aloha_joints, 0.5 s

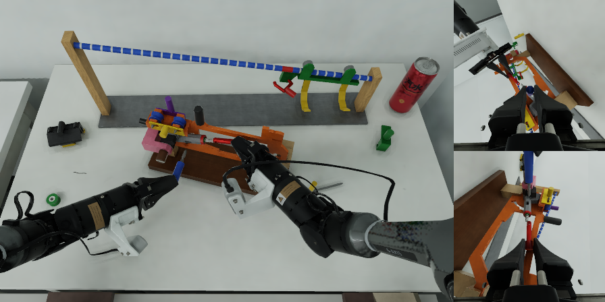R joints 43 97 -30 8 -53 -104, 325 -22 157, 79 59 -17, 2 24 97, 13. L joints -6 83 -15 61 -55 87, 256 113 129, 54 -77 -33, 18 49 -85, 13. Camera -4 -7 705, 50 2 -87, 1 -100 -1
[-0.113, 1.446, -0.265, 1.071, -0.963, 1.527, 0.15, 0.757, 1.698, -0.520, 0.136, -0.919, -1.818, 0.15]

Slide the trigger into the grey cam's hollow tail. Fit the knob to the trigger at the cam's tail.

[-0.113, 1.446, -0.265, 1.071, -0.963, 1.527, 0.00, 0.785, 1.749, -0.562, 0.169, -0.926, -1.829, 0.00]
